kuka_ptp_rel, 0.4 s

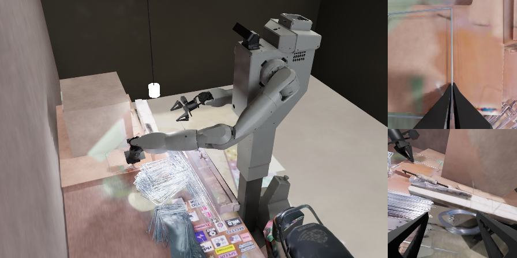R joints 30 -14 0 133 3 -35 0, 443 -249 140, 93 0 -37, 11 -96 27, 89. L joints 60 15 -65 -43 3 17 67, 764 9 54, 2 -48 -88, -100 -2 -1, 4. Camera 976 1558 1318, -28 -78 -56, -94 34 0

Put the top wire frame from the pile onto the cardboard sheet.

L: PTP_REL {A1 -0.04, A2 0.09, A3 -0.04, A4 -0.20, A5 0.05, A6 0.08, A7 -0.04}
L: GRIP(0.0)
